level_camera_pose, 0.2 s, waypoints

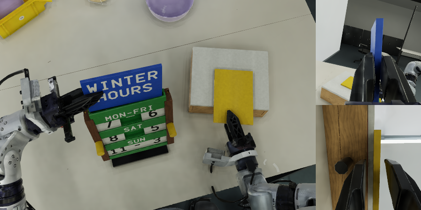R 170 871 258, -27 7 96, 0 -100 7, 23. L -107 618 226, 90 -30 31, 25 -21 -94, 6. Camera 939, 0 95 31, 100 0 0
R543718314473507596500400507023 L473655307590470531525479406006

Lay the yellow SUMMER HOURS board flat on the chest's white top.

R543717310473506596500400506024 L474656306590469531525479406000
